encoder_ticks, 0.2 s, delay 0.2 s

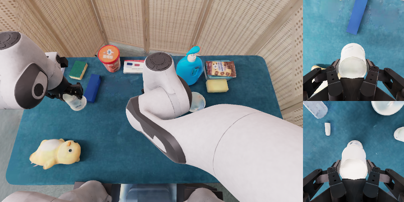R joints 5 -3 26 -143 3 139 21, 397 -12 172, -1 0 -100, -61 -79 0, 56. L joints -11 -23 22 -151 11 129 -53, 391 332 236, 0 0 -100, 21 -98 0, 56. Camera 153 -11 849, 37 2 -93, 6 -100 0
2109,2015,2339,426,2078,3632,2292,56,1928,1789,2302,335,2171,3513,1440,56

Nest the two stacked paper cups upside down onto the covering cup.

2106,2011,2339,409,2072,3655,2330,56,1928,1789,2302,335,2171,3513,1440,56
